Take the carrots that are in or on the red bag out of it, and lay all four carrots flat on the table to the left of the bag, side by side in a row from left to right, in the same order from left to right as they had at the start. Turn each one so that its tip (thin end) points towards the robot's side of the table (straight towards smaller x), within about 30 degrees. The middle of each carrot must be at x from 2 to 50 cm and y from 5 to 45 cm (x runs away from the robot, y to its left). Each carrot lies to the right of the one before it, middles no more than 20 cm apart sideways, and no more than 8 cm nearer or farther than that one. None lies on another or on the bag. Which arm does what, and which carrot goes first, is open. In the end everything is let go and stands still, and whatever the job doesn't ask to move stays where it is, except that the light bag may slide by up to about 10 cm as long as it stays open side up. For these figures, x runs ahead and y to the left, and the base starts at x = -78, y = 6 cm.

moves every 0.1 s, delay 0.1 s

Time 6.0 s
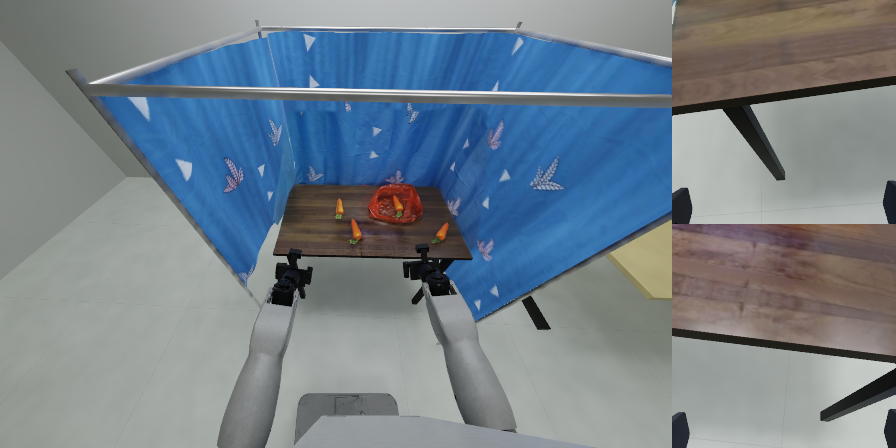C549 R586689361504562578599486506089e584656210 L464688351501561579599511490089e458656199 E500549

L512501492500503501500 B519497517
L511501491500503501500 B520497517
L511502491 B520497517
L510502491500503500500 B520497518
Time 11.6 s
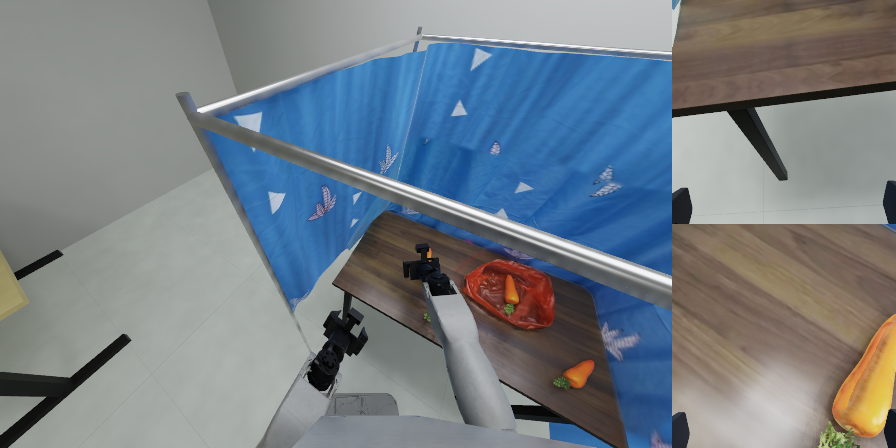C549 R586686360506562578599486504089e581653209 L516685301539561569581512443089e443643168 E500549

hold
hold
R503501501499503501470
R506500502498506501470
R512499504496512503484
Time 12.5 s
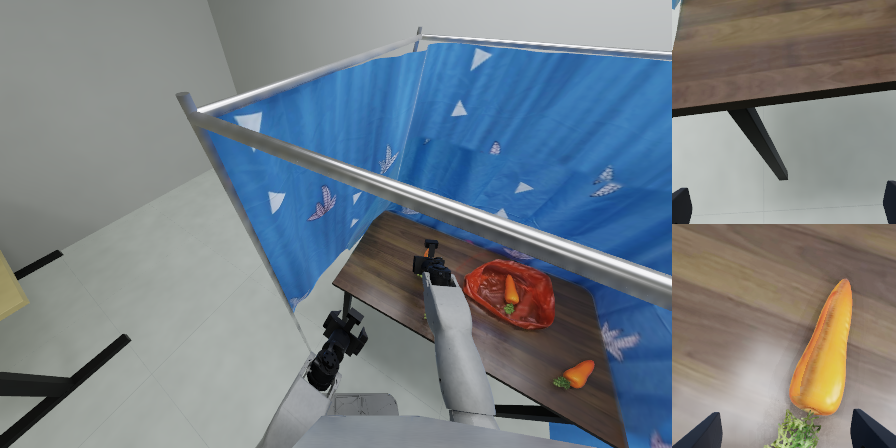C549 R598687362525570567596492473059e566653219 L515685301539561569581512443089e443643168 E500549

R511503512495520510500e472493535
R506501510498513507500e490496523
R505501508499507503500
R506503501499504501500
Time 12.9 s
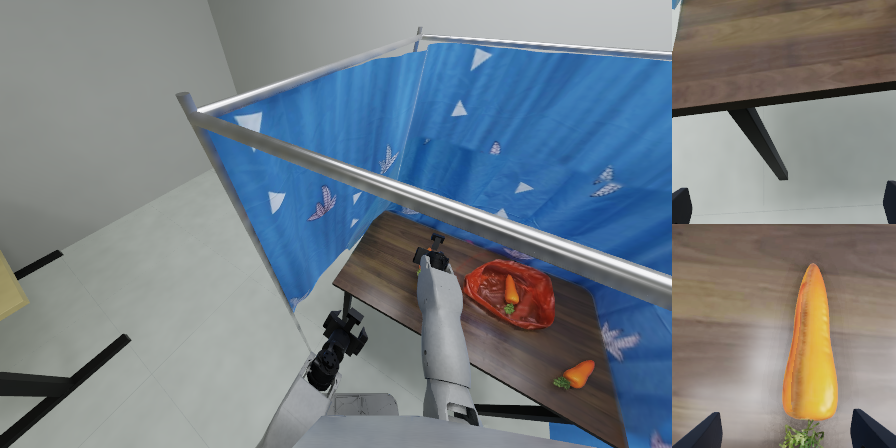C549 R602687366530576558589499454059e556650230 L515685301539561569581512443089e443643168 E500549

R502503499e503501501
R498501500e505502498
hold
R503501499
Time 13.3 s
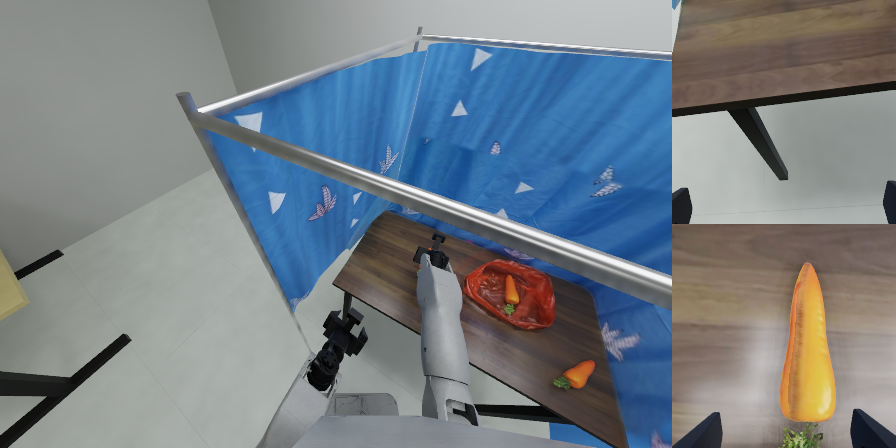C549 R601687366530576557588501453059e556650231 L515685301539561569581512443089e443643168 E500549

R504501498
hold
hold
hold
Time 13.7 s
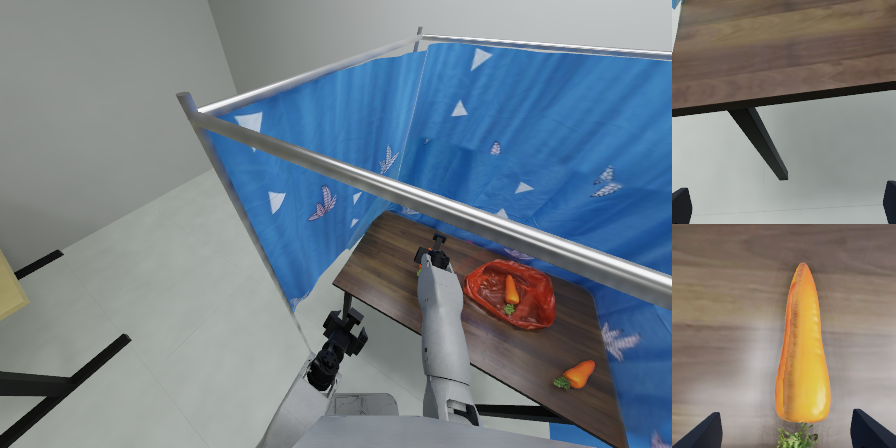C549 R602688366530576557588500453059e556650231 L515685301539561569581512443089e443643168 E500549

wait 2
R503505503
R505509505499501500500
R511517510497501501500
R515522516496502503500e527499521
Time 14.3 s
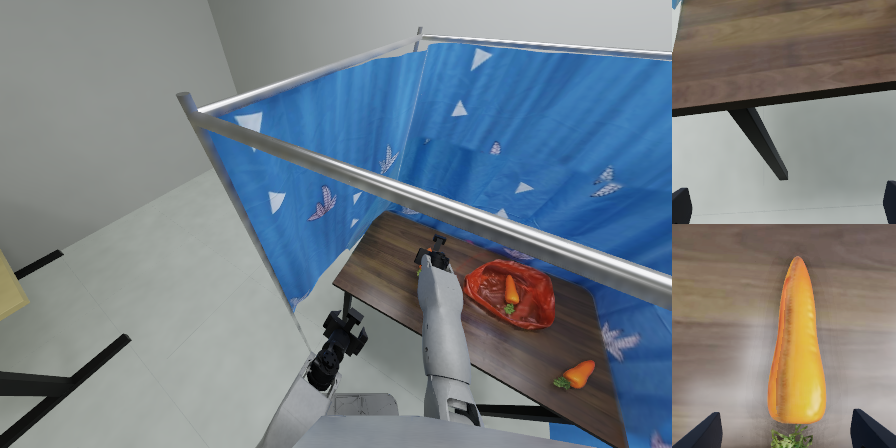C549 R604694367529579553587500452059e560649235 L515685301539561569581512443089e443643168 E500549

R520526524494502504500e534496533
R527529527491501503500
R522527525492501503500
R511522523495500503500
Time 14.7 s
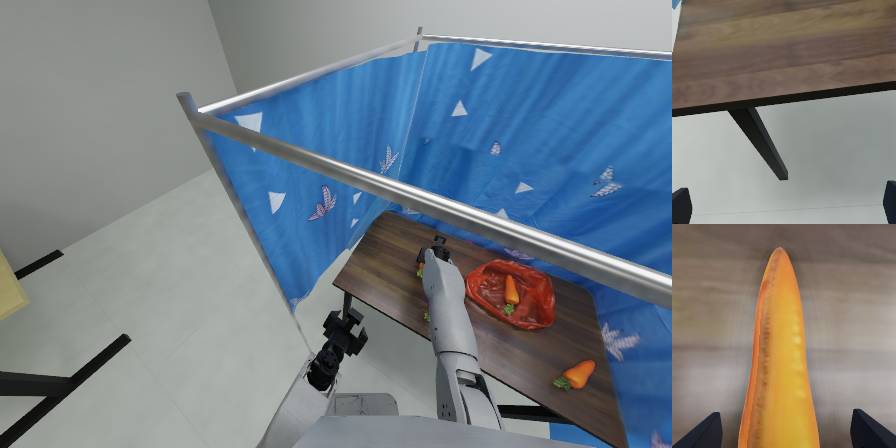C549 R613705376528586544586498449059e569647246 L515685301539561569581512443089e443643168 E500549

R504517517497499503500e519492522
R502515511497499502500e518495515
R505513507
R510510506498501500500
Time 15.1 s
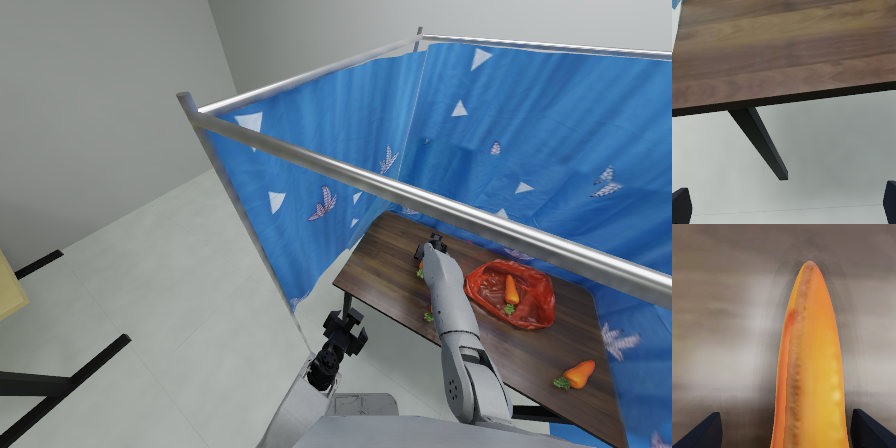C549 R612711379524588541587500451059e573644253 L515685301539561569581512443089e443643168 E500549

R505505504
R501499505
R499499503
R499500501
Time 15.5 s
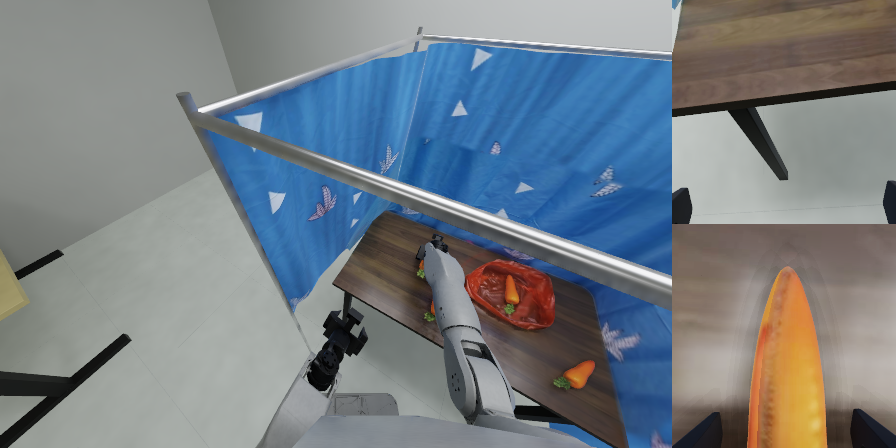C549 R614712380524589540587499451059e575643255 L515685301539561569581512443089e443643168 E500549

hold
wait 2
R500501501501500500460
R499501501501500500460
R500501500500500500467
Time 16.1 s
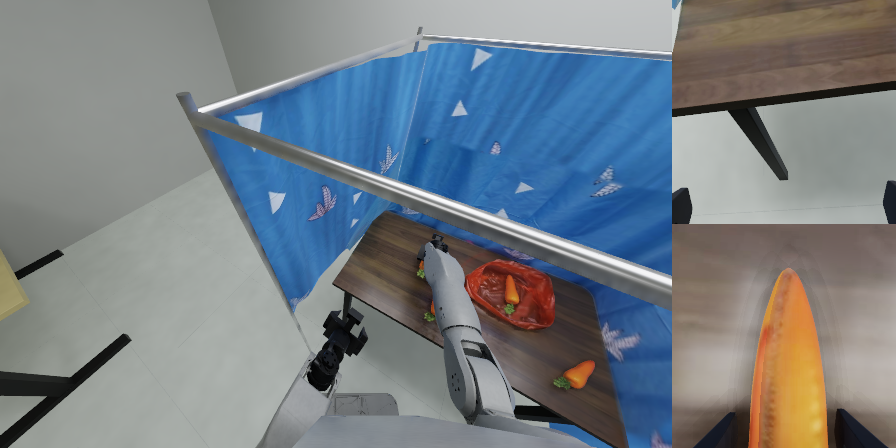C549 R613712380524588540587499450033e575643255 L515685301539561569581512443089e443643168 E500549

R500501500500500500479
R500501500500500500479
R500502500500500500479
R500493500503500498490
R499485500506499496490
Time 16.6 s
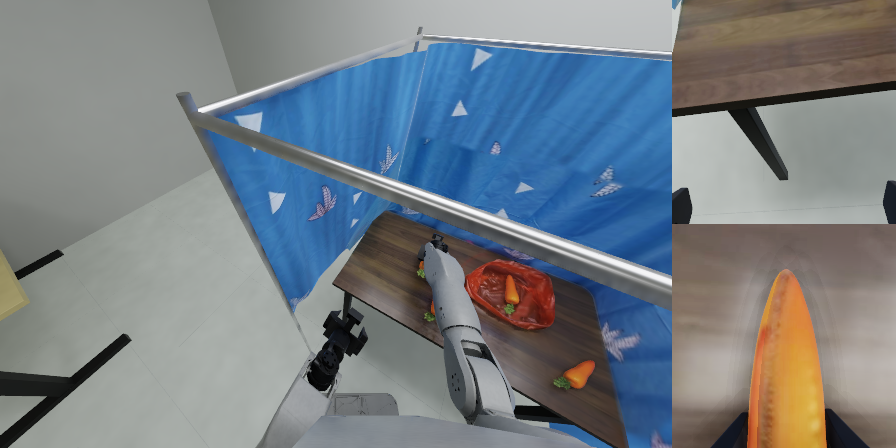C549 R614711381524588541587499450033e575644253 L515685301539561569581512443089e443643168 E500549

R495469499512493494490
R489461495515487492490
R481465489511476495490
R479474484505467497490e572503458
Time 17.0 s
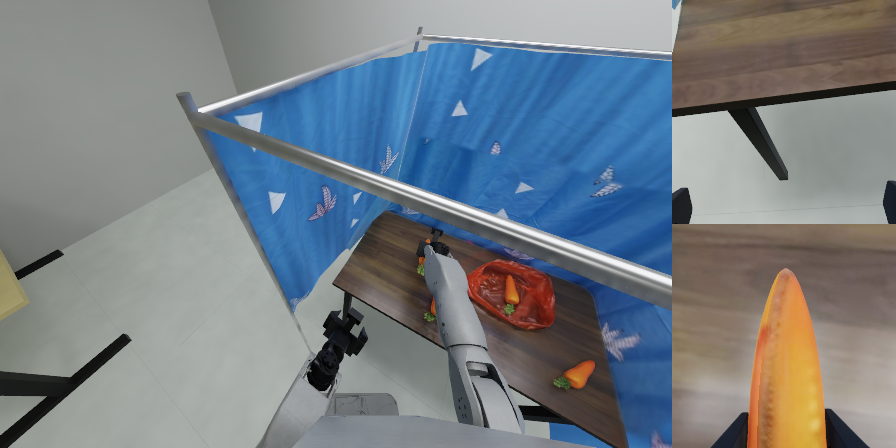C549 R605696381519577561595502468033e581647243 L515685301539561569581512443089e443643168 E500549

R481482483500461497490e592490472
R474484484498454498490e605477485
R464485483496446498490e613463498
R456490478493439497490e616450510
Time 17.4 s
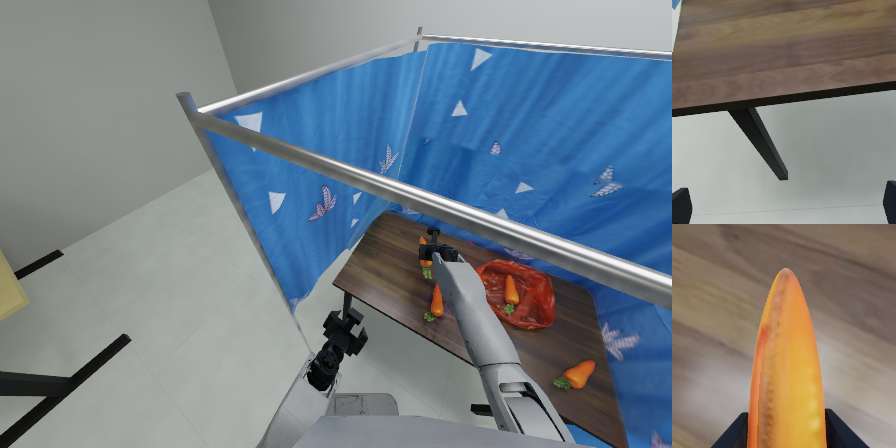C549 R600692379500576565600500500033e600646236 L515685301539561569581512443089e443643168 E500549

R454494474491432496490e615439523
R453495470490426495490e608431536
R457498466490422492490e597427547
R464501463489422490490e580428553
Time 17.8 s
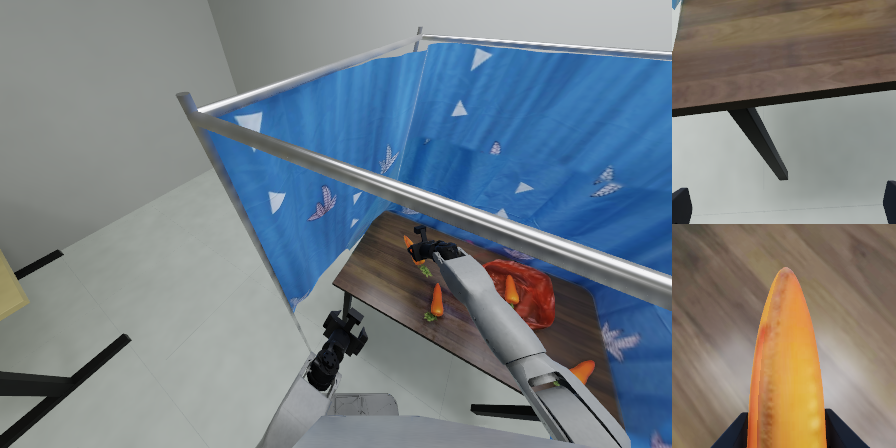C549 R580689378468576556586500550033e619635242 L515685301539561569581512443089e443643168 E500549

R482505463489435490490e563439546
R488506463490435488490e545445547
R491505469492438488490e527453550
R497502478494452490490e515465541
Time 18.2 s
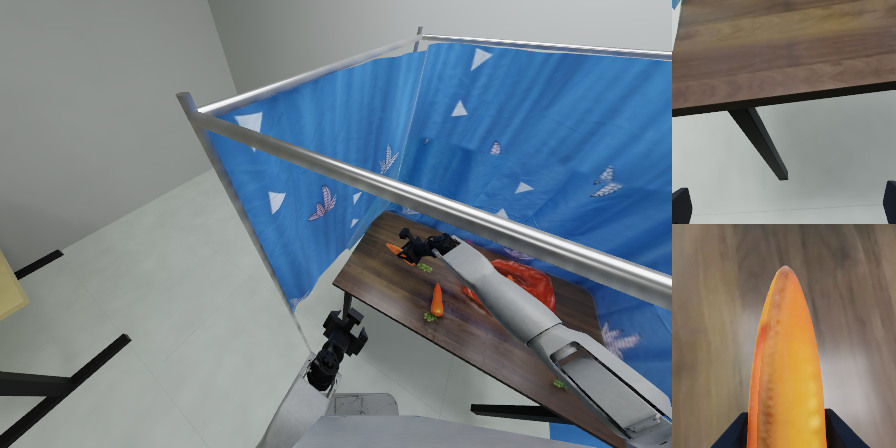C549 R572690371451581531552499586034e629625252 L515685301539561569581512443089e443643168 E500549

R491500482496451490490e502472543
R481499486498450492490e489478545
R473498491501450494490e478485545
R465498494502451495490e468490544
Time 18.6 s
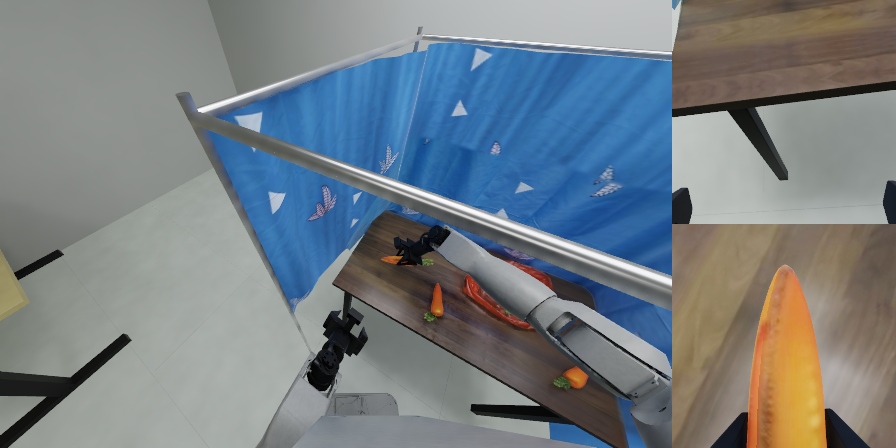C549 R567693362451587496493500600034e628617265 L516685301539561569581512443089e443643168 E500549

R460499496502455498490e462495540
R458500497502460500490
R461510495501464500490
R465519493500465500490
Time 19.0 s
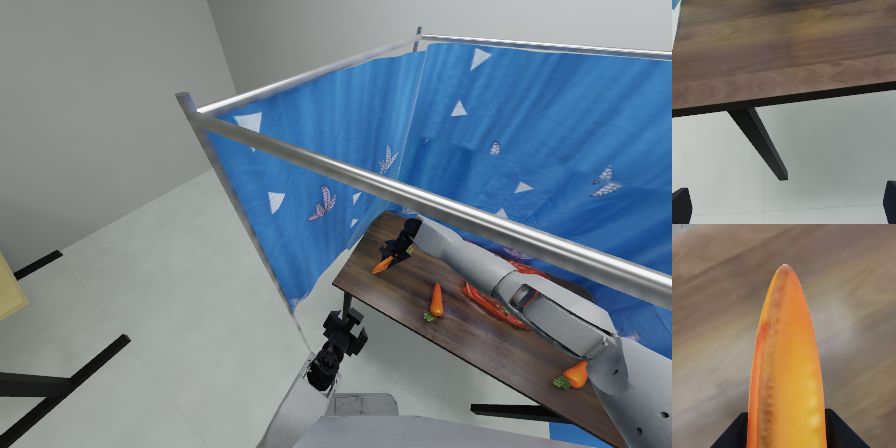C549 R547698360463589472438499579034e607619278 L510688303540561568580512442089e435647171 E500549

R472529495500475500490
R478535497500483500490
R488530498500492500490
R495522499500497500490
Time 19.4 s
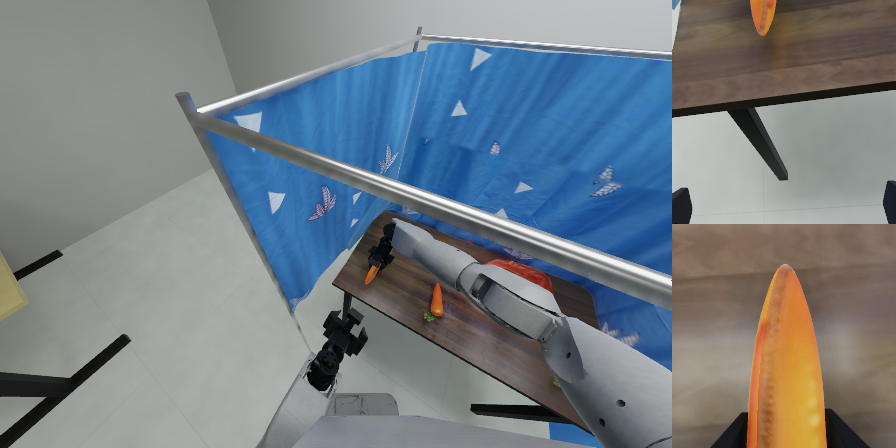C549 R538711357473588462418500558034e593621285 L509688303540561568580512442089e435647171 E500549

R500516501
R502514502
R500508501
R499503501
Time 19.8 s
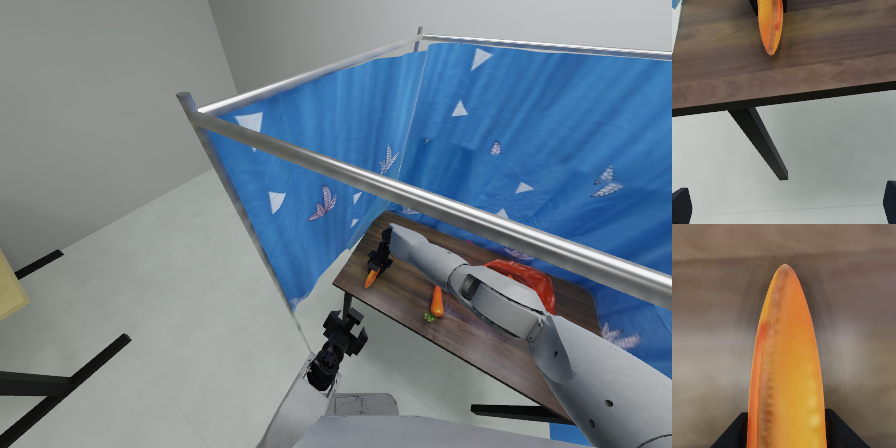C549 R545712356474588461418500557034e595618285 L515685301539561569581512443089e443643168 E500549

R497501500
R498501501
R499501501
hold
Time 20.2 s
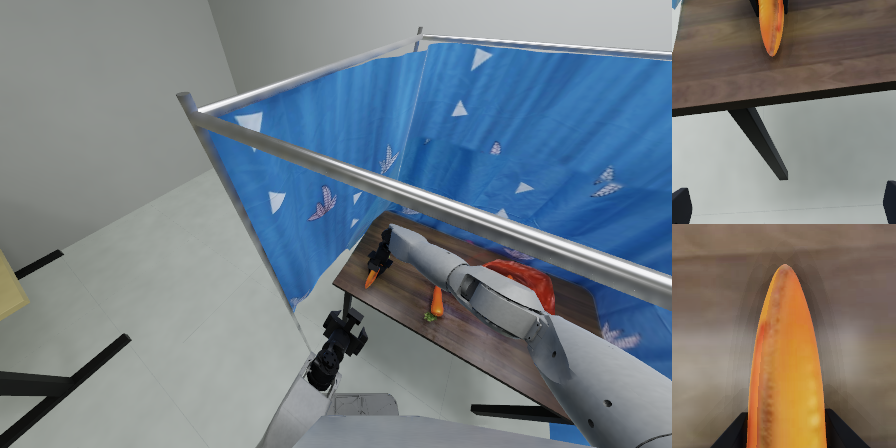C549 R544712356474588461418500557034e594618285 L515685301539561569581512443089e443643168 E500549

hold
hold
hold
R500501500500500500527
R500501500500500500527
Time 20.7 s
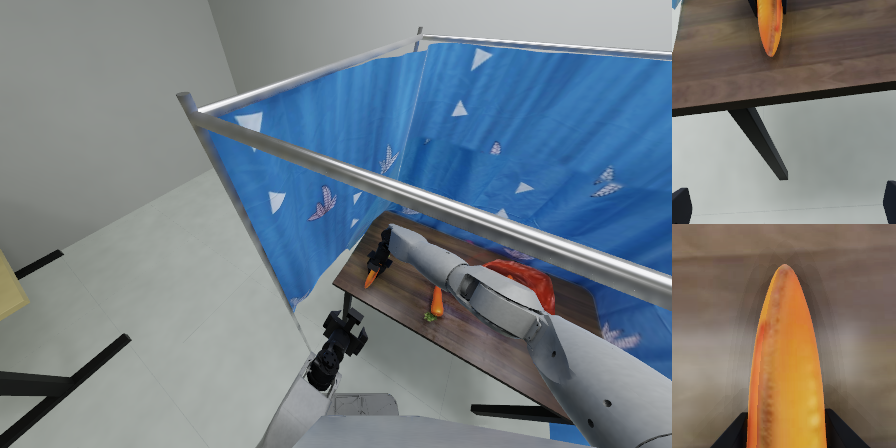C549 R544712356474588461417500556038e594618285 L515685301539561569581512443089e443643168 E500549

R500501500500500500521
hold
hold
hold
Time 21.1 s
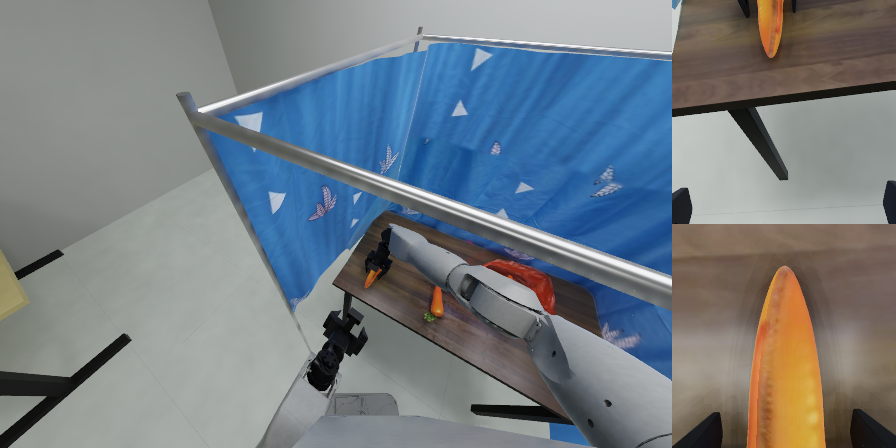C549 R544712356474588462417500556059e595618285 L515685301539561569581512443089e443643168 E500549

hold
R500493499
R500485499
R504468497500506500500
R512456495500513500500
R525456488499525501500
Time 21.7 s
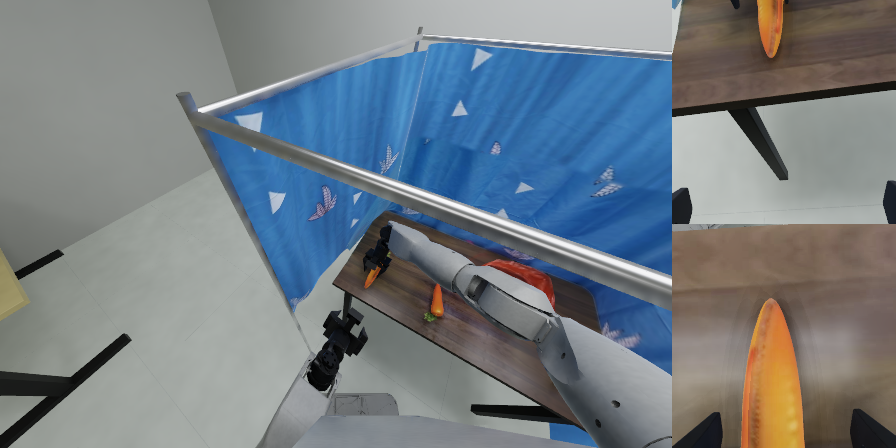C549 R542697355468588465424498565059e606617281 L515685301539561569581512443089e443643168 E500549

R535464481498534500500
R536478473498539501500e572499450
R529492474497529500500e553500459
R530492473497533500500e551500453
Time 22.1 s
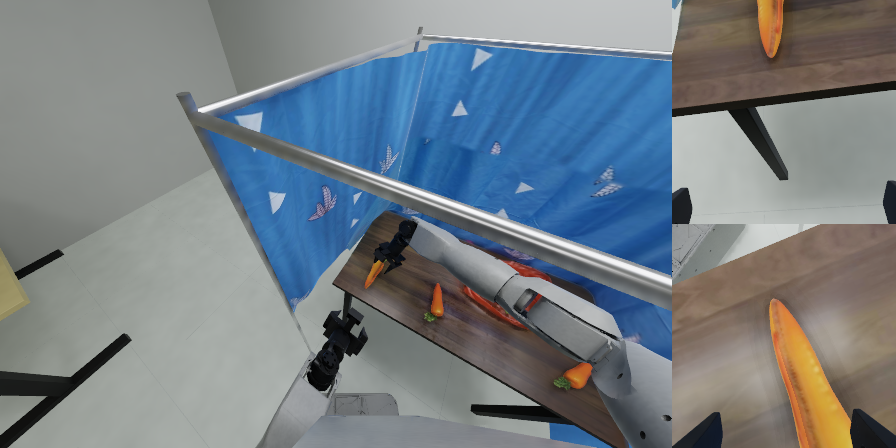C549 R550689351457588478452499588059e624615271 L516685301539561569581512443089e443643168 E500549

R529494475498534501500
R523499482499523501500
R522504479498521500500
R513503484498517500500
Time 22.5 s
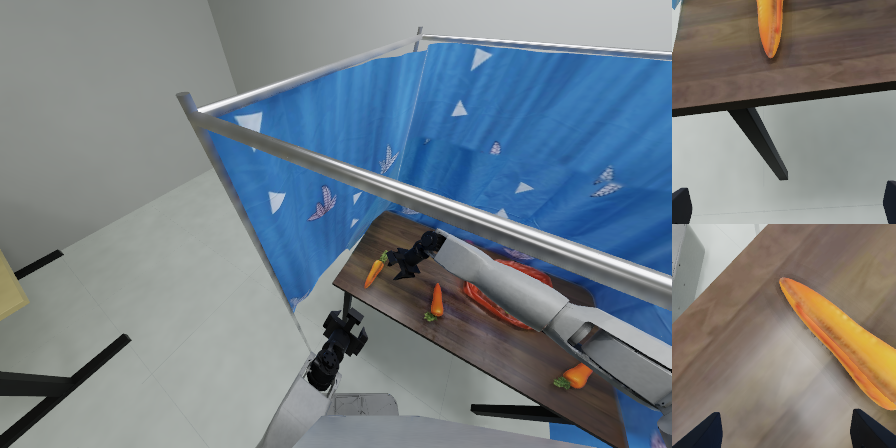C549 R561687346451587497490498600059e639615255 L516685301539561569581512443089e443643168 E500549

R512499482499519502500
R513501487499517501500
R515502483499519501500
R515504484498518500500
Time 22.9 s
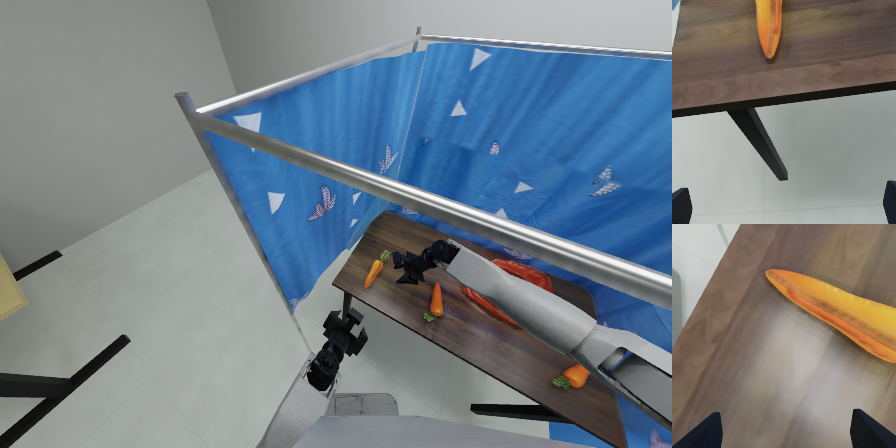C549 R559689343450586511518497598059e637619244 L510688303540561568580512442089e435647171 E500549

R514504481498519501500
R514505483499518500500
R518504478499526501500
R524506474498535502500
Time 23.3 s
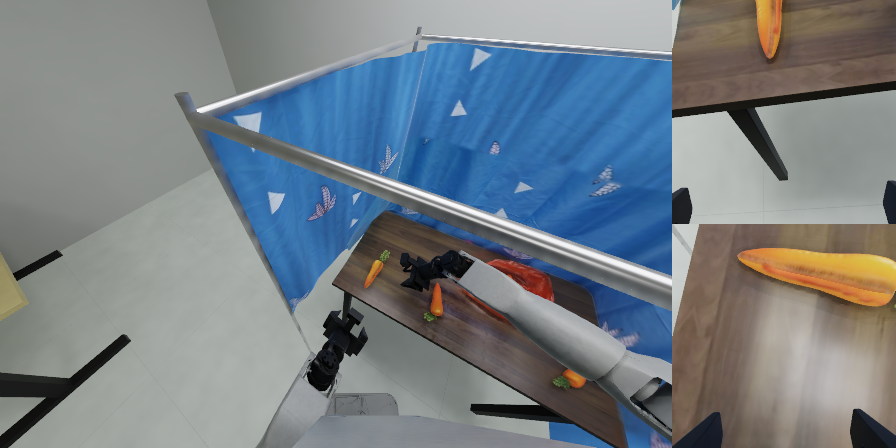C549 R564688339454585526544497590059e641620232 L510688303540561568580512442089e435647171 E500549

R528506470499543502500e492524426
R534508464499550502500e479534412
R541509459499558502500e461544397
R546511451499566503500e439554384
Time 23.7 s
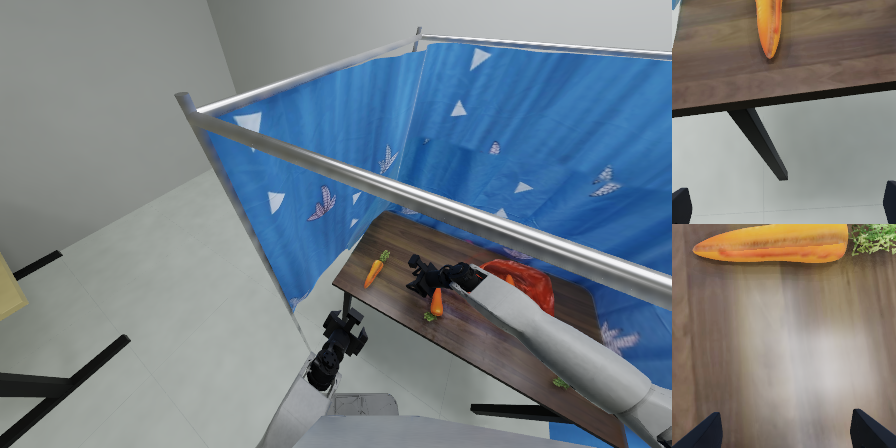C549 R570687337461583541568496573059e639625219 L510688303540561568580512442089e435647171 E500549

R556513443499574503500e416561372
R567516435498581502500e393564365
R578519427497588502500e372563363
R585522420496589502500e363557369
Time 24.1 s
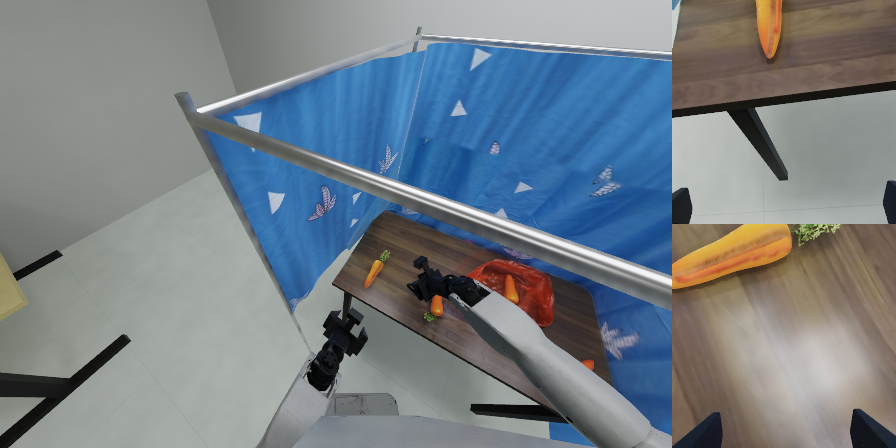C549 R572686335474579556589497546059e628635205 L510688303540561568580512442089e435647171 E500549

R592525414495591502500e357549377
R592526414494585501500e368539390
R590527414493580501500e378530402
R580527418492568501500e396521417
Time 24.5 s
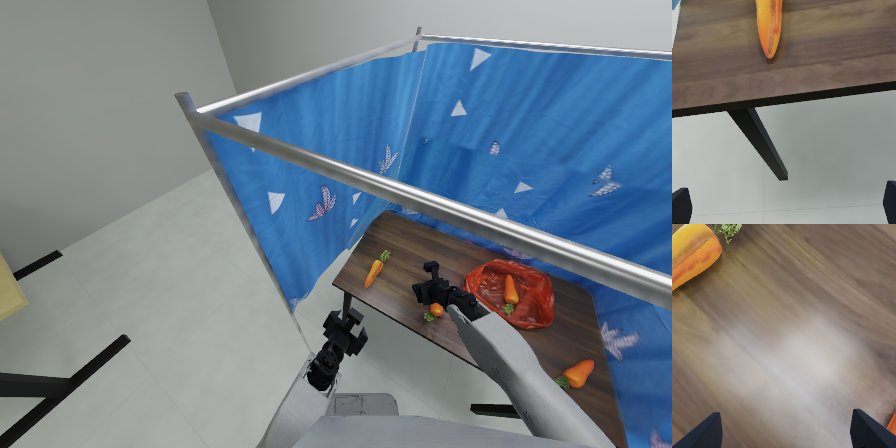C549 R580686331495576565600499509059e610644191 L510688303540561568580512442089e435647171 E500549

R567525424491556501500e414514432
R551523434491543501500e433509447
R534519448493530501500e452505462
R515513467495516501500e471502477
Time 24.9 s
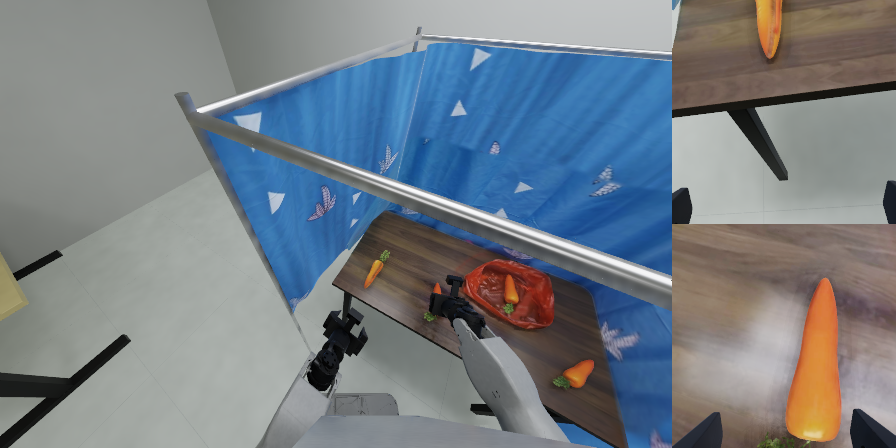C549 R597691315524579556593498464059e594647178 L510688303540561568580512442089e435647171 E500549

R499507487498504502500
R497500501
R501498502
hold
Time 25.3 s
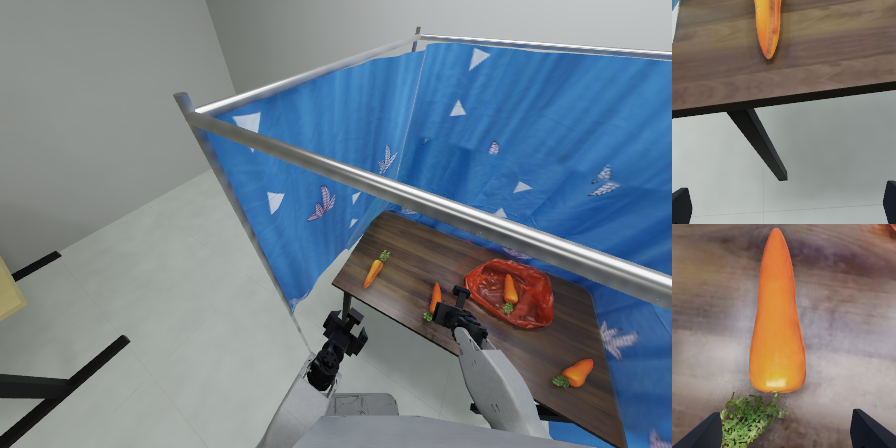C549 R596693311525581553592499460059e588648174 L510688303540561568580512442089e435647171 E500549

hold
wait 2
R501504505
R502507509499499501500
R504513519497499501500
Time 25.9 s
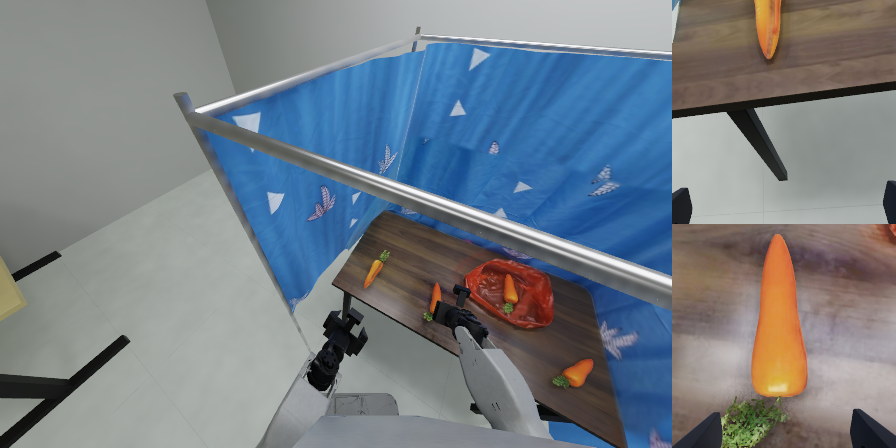C549 R596693313523581554592500461059e589649177 L510688303540561568580512442089e435647171 E500549

R507519526495499501500
R509526533493499503500e515509544
R510531535491499504500e518507550
R513531529492499502500
